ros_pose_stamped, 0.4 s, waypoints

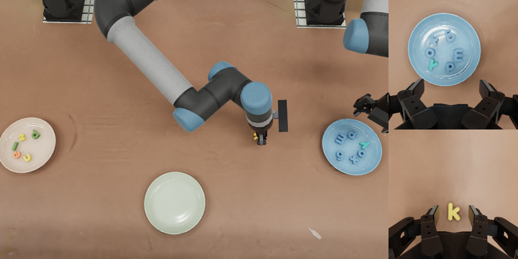R 542 255 59, 0 24 -97, 100 -2 0, 46. L 534 562 161, -1 1 -100, -56 -83 0, 85. Camera 876 51 1055, -32 -3 -95, -3 100 -2
right_pose: {position: {x: 0.5423, y: 0.2551, z: 0.0587}, orientation: {x: -0.709, y: -0.695, z: -0.086, w: 0.087}}
right_gripper: {position: 0.0462}
left_pose: {position: {x: 0.5336, y: 0.5619, z: 0.1609}, orientation: {x: -0.956, y: 0.294, z: 0.003, w: 0.002}}
left_gripper: {position: 0.0845}

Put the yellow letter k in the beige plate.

right_pose: {position: {x: 0.5419, y: 0.2547, z: 0.0235}, orientation: {x: -0.708, y: -0.695, z: -0.087, w: 0.087}}
right_gripper: {position: 0.0461}
left_pose: {position: {x: 0.5337, y: 0.5618, z: 0.1607}, orientation: {x: -0.956, y: 0.294, z: 0.004, w: 0.002}}
left_gripper: {position: 0.0847}
